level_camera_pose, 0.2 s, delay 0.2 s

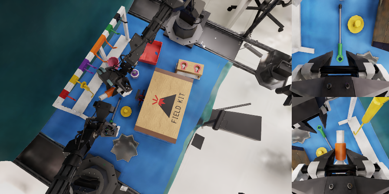R -163 776 227, -51 74 -44, -66 -1 75, 30. L -183 833 82, 8 96 27, 95 0 -30, 42. Camera 891, 0 97 25, 100 0 0
R459694307449574456434499575030 L454708270508596527595500470042

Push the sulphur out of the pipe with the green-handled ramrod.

R459694307449574456434499575019 L455715270508597524595500469042
